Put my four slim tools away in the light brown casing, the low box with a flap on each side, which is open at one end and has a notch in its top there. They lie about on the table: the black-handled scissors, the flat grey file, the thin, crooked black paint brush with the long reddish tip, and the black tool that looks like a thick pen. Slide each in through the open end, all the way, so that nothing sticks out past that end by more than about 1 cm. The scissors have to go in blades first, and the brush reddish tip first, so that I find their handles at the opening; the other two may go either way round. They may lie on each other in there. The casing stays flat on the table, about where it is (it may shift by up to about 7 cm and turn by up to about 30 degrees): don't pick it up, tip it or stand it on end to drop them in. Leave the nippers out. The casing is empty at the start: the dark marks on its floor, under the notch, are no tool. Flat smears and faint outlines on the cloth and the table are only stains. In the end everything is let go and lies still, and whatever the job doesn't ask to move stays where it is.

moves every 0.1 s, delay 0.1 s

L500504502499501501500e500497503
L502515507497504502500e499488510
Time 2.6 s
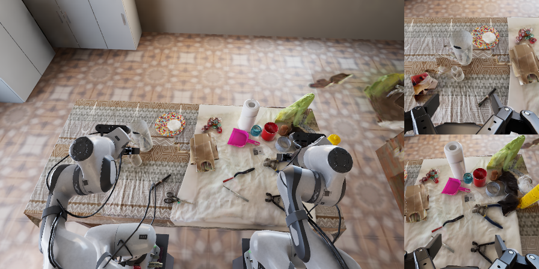C557 R598713362502588547600502493089e574667214 L421714370502588547600500495088e431667220

L504533513494508505500e498476523
L506554519491514507500e497462538
L510575523488519509500e495451556
L513593521485523510500e494444572
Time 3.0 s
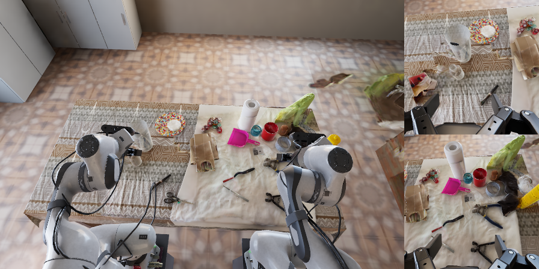C557 R598713362502588547600502493089e574667214 L422726373502591541599505485088e430660228

L516606515483527510500e494443588
L517614505482530510500e496446600
L518617494481531509500e497454608
L518615483481532508500e499464611
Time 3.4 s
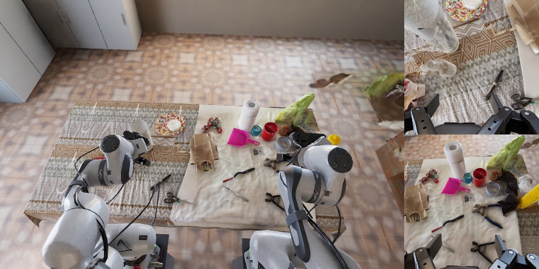C557 R598713362502588547600502493089e574667214 L426758374501597524590510457088e429646250

L517607473482531506500e500476609
L515596467484529504500e502486602
L513581466486526503500e503495589
L511563469489521502500e503500572
